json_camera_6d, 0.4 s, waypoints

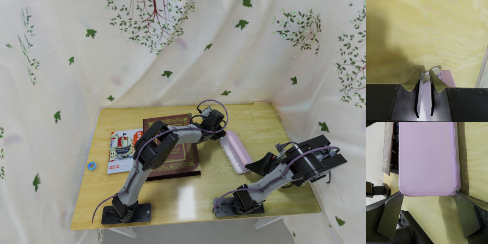R 307 201 892, -71 -29 64, 57 31 76, 86. L 203 56 1021, 49 -10 87, 74 -47 -47, 10. Camera 908, -3 -56 -83
{"right": {"position": [0.307, 0.201, 0.892], "rotation": [0.423, -0.905, 0.053, 0.568, 0.310, 0.763], "gripper": 0.086}, "left": {"position": [0.203, 0.056, 1.021], "rotation": [-0.457, -0.875, 0.162, 0.742, -0.475, -0.474], "gripper": 0.010}}

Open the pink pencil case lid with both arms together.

{"right": {"position": [0.296, 0.205, 0.872], "rotation": [0.429, -0.890, 0.154, 0.483, 0.370, 0.794], "gripper": 0.086}, "left": {"position": [0.196, 0.050, 1.031], "rotation": [-0.471, -0.871, 0.137, 0.748, -0.477, -0.461], "gripper": 0.011}}
